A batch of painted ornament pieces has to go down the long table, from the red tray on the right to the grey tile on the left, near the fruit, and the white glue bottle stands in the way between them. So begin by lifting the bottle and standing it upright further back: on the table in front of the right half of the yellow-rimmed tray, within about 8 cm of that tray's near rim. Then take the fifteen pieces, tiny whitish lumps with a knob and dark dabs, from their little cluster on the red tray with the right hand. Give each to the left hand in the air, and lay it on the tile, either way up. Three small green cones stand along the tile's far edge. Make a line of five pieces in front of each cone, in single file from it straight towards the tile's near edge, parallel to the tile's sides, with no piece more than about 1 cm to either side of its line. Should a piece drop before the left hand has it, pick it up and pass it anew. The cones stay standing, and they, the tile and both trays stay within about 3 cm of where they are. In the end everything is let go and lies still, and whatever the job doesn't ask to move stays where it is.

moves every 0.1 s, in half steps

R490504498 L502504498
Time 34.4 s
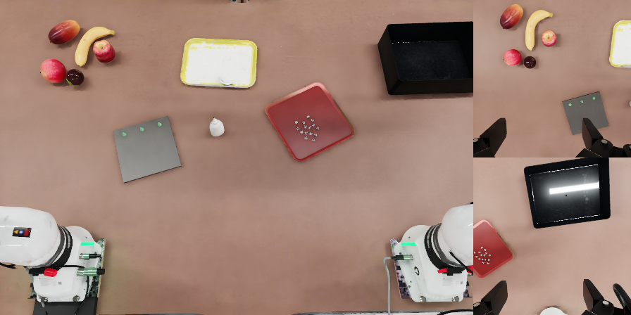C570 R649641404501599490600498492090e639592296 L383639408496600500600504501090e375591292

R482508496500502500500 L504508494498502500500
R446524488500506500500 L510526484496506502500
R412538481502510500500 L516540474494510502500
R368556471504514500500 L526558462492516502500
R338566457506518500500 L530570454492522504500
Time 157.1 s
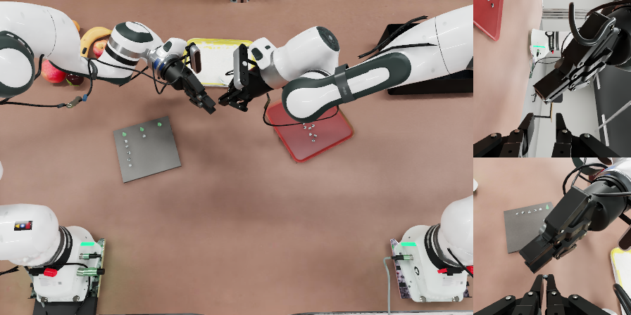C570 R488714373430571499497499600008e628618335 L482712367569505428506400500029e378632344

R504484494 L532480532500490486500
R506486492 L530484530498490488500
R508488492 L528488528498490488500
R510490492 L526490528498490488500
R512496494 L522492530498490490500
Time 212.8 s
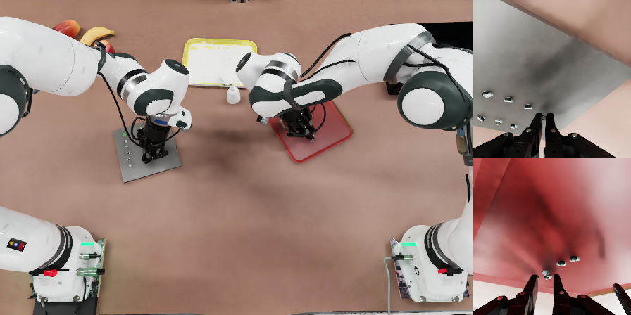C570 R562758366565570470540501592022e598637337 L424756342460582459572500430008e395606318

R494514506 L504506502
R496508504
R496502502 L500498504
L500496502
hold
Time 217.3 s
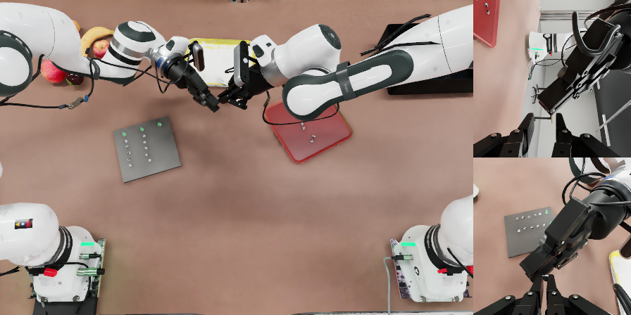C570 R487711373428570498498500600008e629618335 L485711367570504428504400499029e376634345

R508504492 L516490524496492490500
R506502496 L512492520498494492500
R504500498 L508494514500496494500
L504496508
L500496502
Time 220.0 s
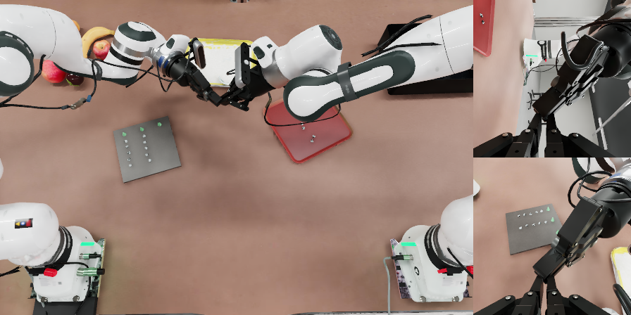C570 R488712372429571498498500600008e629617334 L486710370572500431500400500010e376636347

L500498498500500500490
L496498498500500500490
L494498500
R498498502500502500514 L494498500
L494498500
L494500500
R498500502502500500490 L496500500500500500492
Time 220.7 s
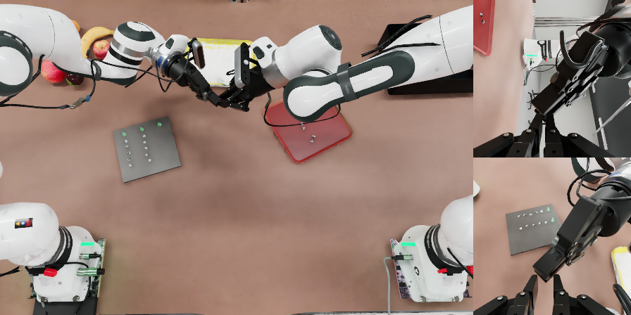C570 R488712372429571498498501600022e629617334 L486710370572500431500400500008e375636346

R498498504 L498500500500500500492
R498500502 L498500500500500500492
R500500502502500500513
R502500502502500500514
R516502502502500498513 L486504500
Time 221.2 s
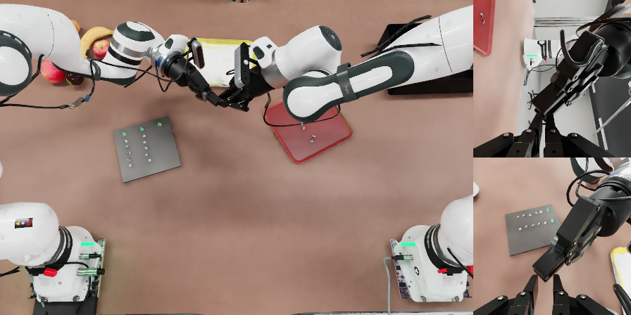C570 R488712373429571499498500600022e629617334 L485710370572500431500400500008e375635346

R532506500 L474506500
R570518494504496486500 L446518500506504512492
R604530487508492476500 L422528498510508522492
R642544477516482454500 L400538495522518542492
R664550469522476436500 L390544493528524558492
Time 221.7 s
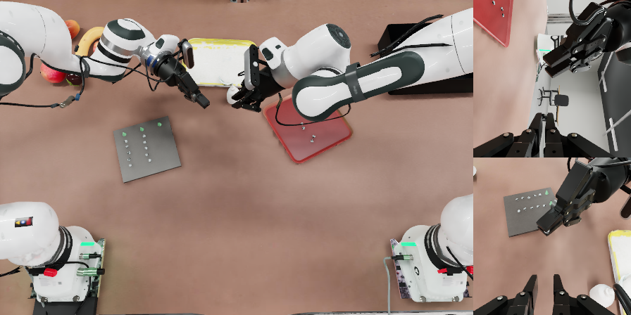C570 R497715373435576499497499600022e632614331 L477715371571509430507400495008e373633345

R676552465528470420500 L388544491534528574492
R682554469535470410500 L392548491537528584492
R684554475537470404500 L398554493543528590492
R682554477539472404500 L400558493545528592492
R676558477537470404500 L400564495545528592492
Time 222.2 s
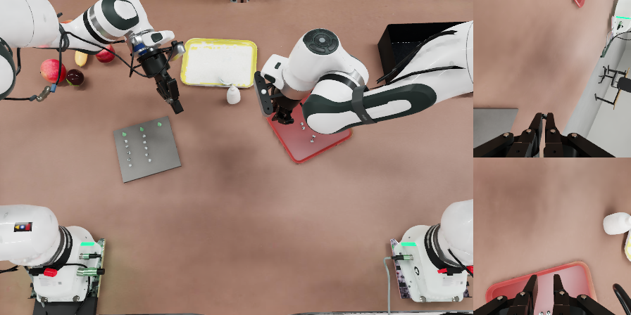C570 R530726368488599508472488595022e624600311 L453725370537559428553423464008e380617334

R672566477535470406500 L398570497545528592492
R662582477533470408500 L402582499543526590492
R652594477531470410500 L406590499543526588492
R622600479525470416500 L424592502542524582492
R592604481520472422500 L442588504540522576492
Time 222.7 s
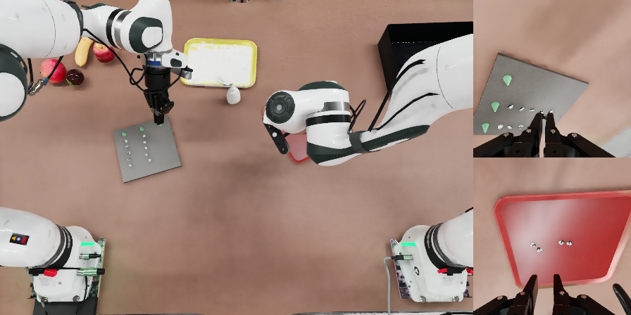C570 R559737364540585533450490586022e615601308 L435739368484582445573473438008e391611326

R552596488512478438500 L466572508534516558492
R522584498508482452500 L484560512526512544492
R504562508504488470500 L494546518516506528492
R498544512500492482500 L498538522510502516492
R500530512500494490500 L500530526508500510492
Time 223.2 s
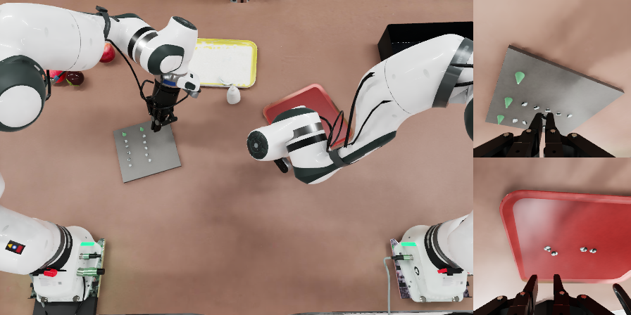C570 R563747362556572540443498582022e605610317 L432746366463582456572496430008e398612324

R504520510500494492500 L502524528506500508492
R506516506500492494500 L504522526506500508492
R506518502500492492500 L508520522506500506492
R506518498498494494500 L510520520504500504492
R504518496496496496500 L510516514
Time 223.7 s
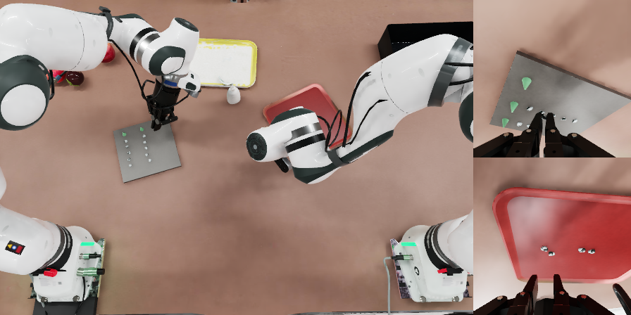C570 R564749363557571542442499581022e604612319 L431748368461582458572499430008e399614326

R500512496 L506510510
L502502506
R498496502
R498494502 L498492500
R498494502 L496492496
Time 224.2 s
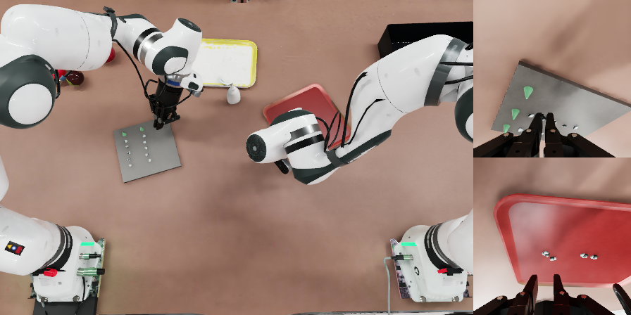C570 R564750363557571542441500581022e603613320 L432749370461582459572500431008e400616327

L496492494
L496494494
L496494494
R504498500 L496494494
L496494494
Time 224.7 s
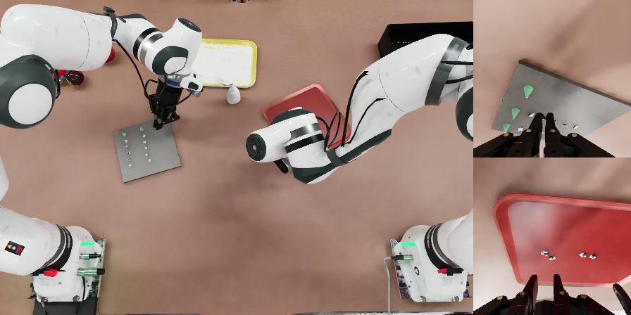C570 R563750363557571541441500581022e604613320 L432749370460582459572500431008e400616327

L498494496
L498494496
L498494498
R502502498 L500498498
R502506498 L500502498
R500516496500500498500 L500512496
R500526496498500498500 L500520496
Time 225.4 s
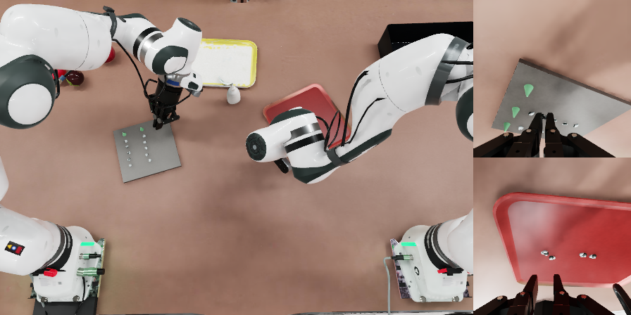C570 R564750363557571541441500581022e604613320 L432749369460582458572500431008e400615327

R498536496 L500528496
R498542498498500496500 L500536498
R496542502 L502540500
R494538506 L504542504
R492532508 L504544506
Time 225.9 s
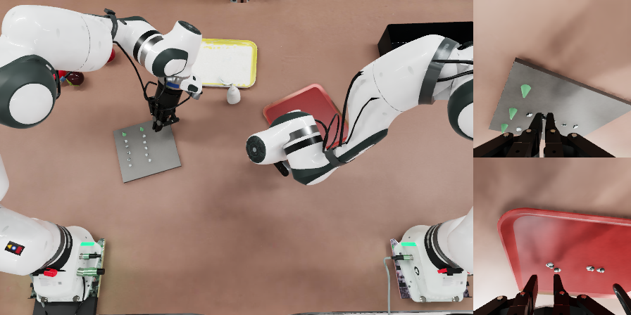C570 R564755362558571539441504580022e603616323 L431751368460581458572499430008e400616327

R492528508 L504544508
R492524508 L504542508
R494524508 L504540508
R494520508 L506536508
R494518506 L506532508
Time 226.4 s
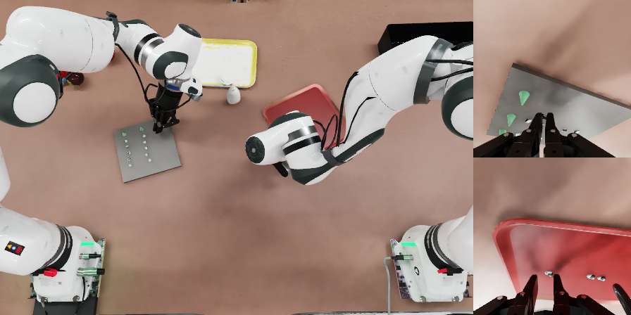C570 R564757362558571539440505580022e602618324 L431753368460581458572499430008e400617328

R494516506 L506530508
R494514506 L506528510
R494512508 L506528510
R494512508 L506524506
R494512504 L504516504
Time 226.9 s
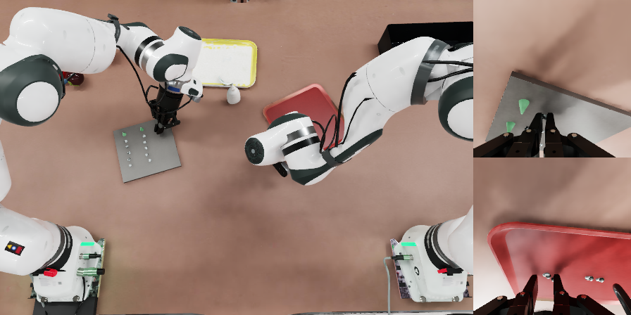C570 R564758362558571540441504580022e601618324 L431756368460582458572499430008e400618329

R496510502 L504508504
R498506502 L504500506
L504496506
L502496504
hold
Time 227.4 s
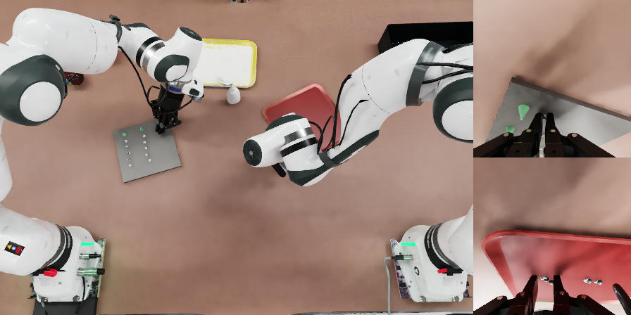C570 R563758363559570541441502581022e599620324 L432757369461582459572500430008e401619330

hold
hold
hold
hold
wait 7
R500502498498500502478 L500498500500500500514
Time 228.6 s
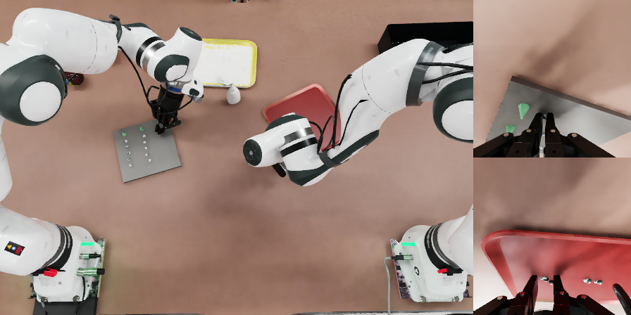C570 R563759363559570541441502581022e599620324 L432757369460582458572500430008e401619330

R500502498498500502478 L500498500500500500509
R502502498498500502479 L500498500500500500509
R504502494498500500492
R504498494498500500492 L500492500
R504494494498500500492 L500486500
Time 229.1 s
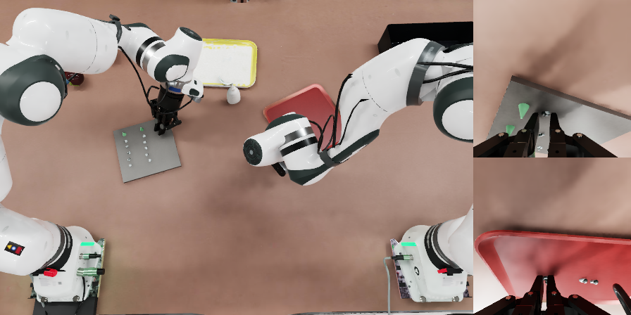C570 R563759364558570541441502581008e600619324 L432757369460582458572500430017e401619330

R500470494 L506462500
R496446494496502502492 L512440502498498496500
R474412498494504512492 L530416502492494482500
R452380500490508522492 L548398498486490468500
R422364506484516542492 L570394494474482446500
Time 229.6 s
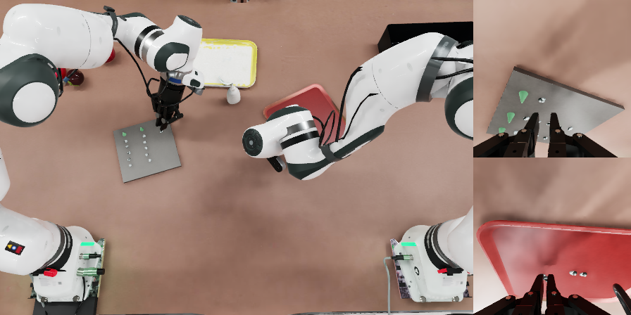C570 R557753364552577537443500582008e604616323 L436748370466582454574493433017e399617329

R398360509480520558492 L578396494466478430500
R382370513478526574492 L584406499462474418500
R376384515474528580492 L588414501461472412500
R372396511471530584492 L594418501459472410512
R370406507471530584492 L600420503459472408512
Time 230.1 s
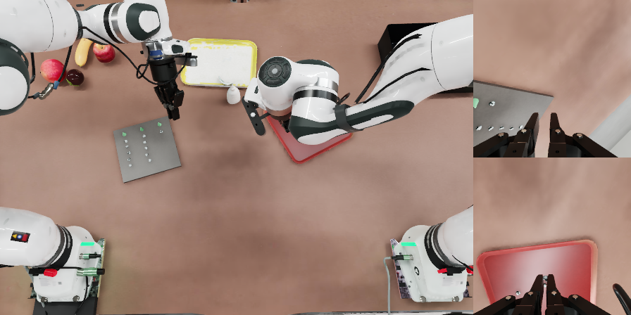C570 R532733369509598516461489592008e617605317 L451731369516573433568443454022e388615330

R366414503471530586492 L608424505459472408512
R364418499469528586492 L612428509459470408500
R362422495469528586492 L614430511459470408500
R356426495467528586492 L612428515459470406500
R360436493468524580492 L602430517463472414500
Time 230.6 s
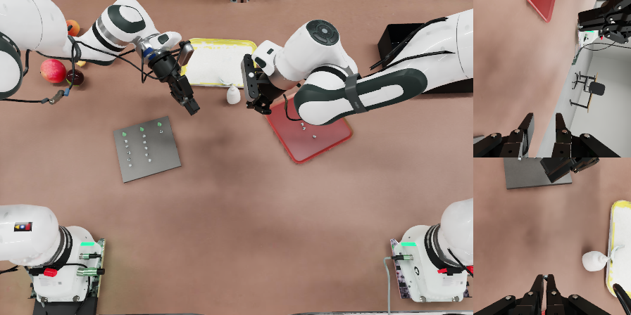C570 R506719374455589505488488599008e626607322 L470718368558533425532407484029e378623339

R366444491468520574492 L592434519466472422500
R390460487474512556493 L574446520474478440500
R412468487478508542493 L558454522482482454500
R438476488484502524493 L546464522490488470500
R456478488490500512493 L538468524496490480500
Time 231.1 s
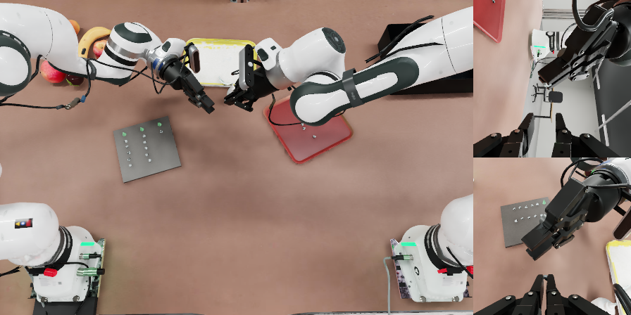C570 R491715374431572501499498600007e631618335 L481713367569504428506400500029e375634346

R470478488494498506493 L534472522500490486500
R476478486 L532474520500492488500
R480480484 L530480518500492490500
R482484484 L528484518500492492500
R482484486 L524486518500492492500
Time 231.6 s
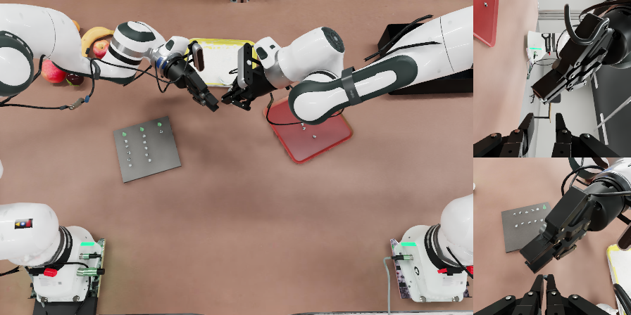C570 R490713374429570500499499600007e631619336 L484711368569503428503400500029e376635346

R486488488 L522488518500490492500
R490494490 L518488520498490492500
R498498494 L518488520498490492500
R502502498 L516488520500490494500
R504502502 L516488520500490494500
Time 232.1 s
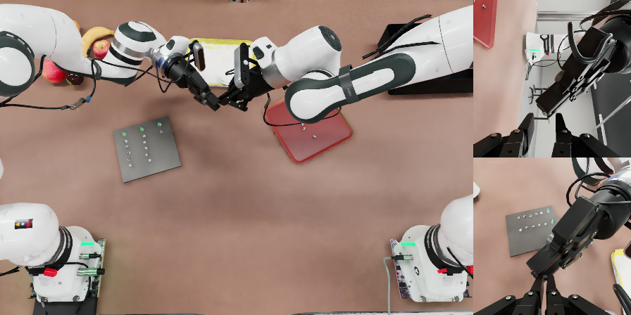C570 R488712372429570498498500600007e630619336 L485711368570502428503400500029e376636346

R504502502 L514492516500492494500
R504500502 L508496510500494496500
R504500502 L504498506
R504500502
R504500502
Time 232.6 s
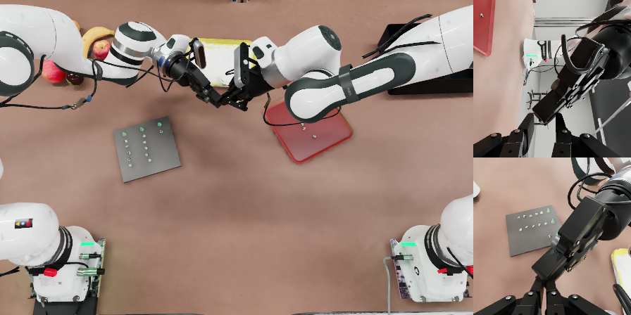C570 R488712372429570498498500600007e630619336 L487710370572500431500400501029e376636347

R504500502
R504500502
R504502502
R504502502
R504502500
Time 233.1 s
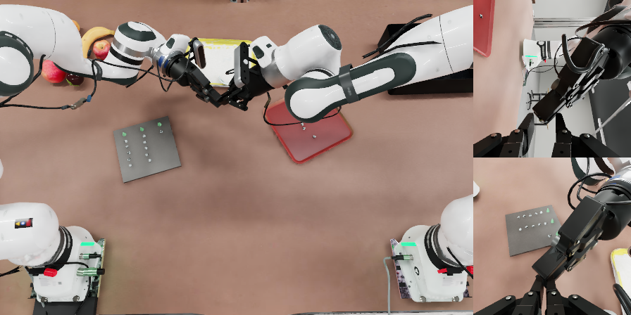C570 R488712373429570498498500600007e630619336 L487710370572500431500400501029e375636347

R504502500
hold
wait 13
L498500500502500500471
L498500500502500500471
L498500500502500500471
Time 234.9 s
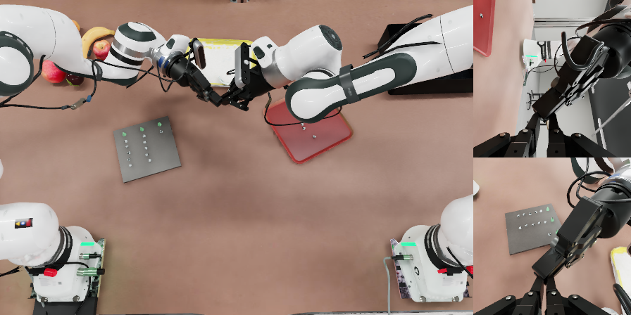C570 R488712373429571499498500600007e630618336 L487710370572500431500400501014e375636347

L498500500502500500485
L498498498502502500488
L498500498502502500488
L494500498502502500488
L492500498
R496498500500500500514 L490500498
L490500498
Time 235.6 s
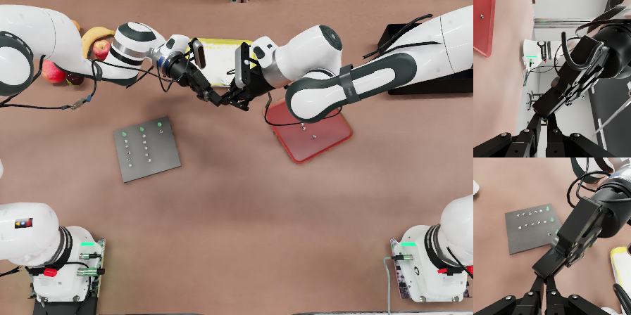C570 R489712373429571499498500600012e630618335 L487710370573500431500400500010e375636347

L490500498
R496500500500500500490 L492498498500502500492
L492498498500502502492
R498500500500500500504 L492498498500502502492
R498500500500500500513 L492500498
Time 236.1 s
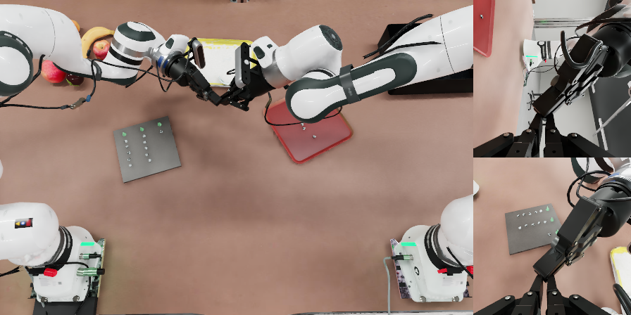C570 R489712373429571499498500600015e630618335 L486710371572500431500400500008e375636346

R498500500500500500513 L492500498
R514504500 L482504496
R530508500 L470508494
R570520496500500486500 L446518492504506512492
R608532493500500474500 L424526490510508522492
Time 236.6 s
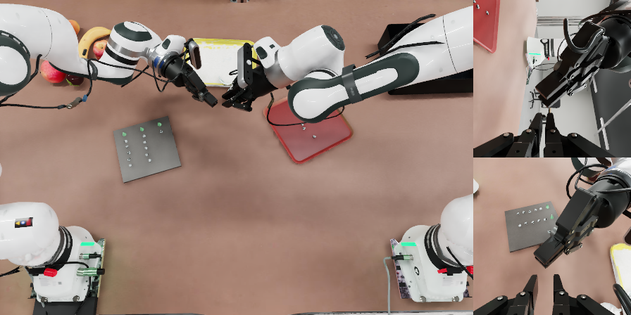C570 R492713373431572498498501600022e631617334 L481712370572503430503400499008e374634345

R648544487502500450500 L408536487520514540492
R674552483504500430500 L400540485528520556492
R688554481507500412500 L400542483534524572492
R694552485509500402500 L404546483540524582492
R694552495513500396500 L412550483543524588492
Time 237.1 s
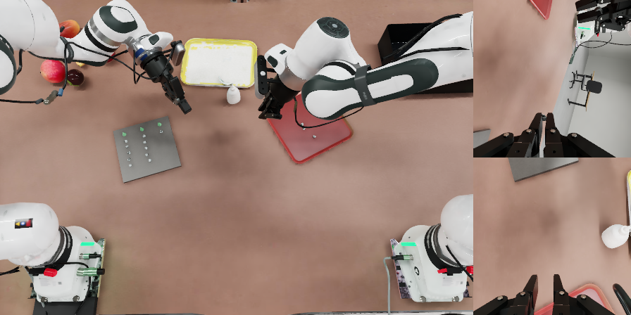C570 R518723368463593494497505600022e631605321 L462720368556535425532407481008e375623339

R688550501515500396500 L414554481545526588492
R676558505513498398500 L414562481545526588492
R666570507509496400500 L412570483545526586492
R648588509505496402500 L416582485545524584492
R630604511503496404500 L420590488545524584492
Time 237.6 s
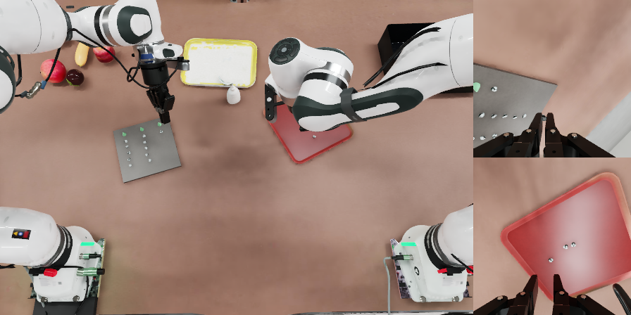C570 R556733364536593501499499600022e618604315 L441733365503578437570454446008e387610326

R588610513499496416500 L438592490542522578492
R558610516498498426500 L454588492540520570492
R528592522498498446500 L478572498530516554492
R512572526498498462500 L494562502524512540492
R504546528500496478500 L506550510514506524492
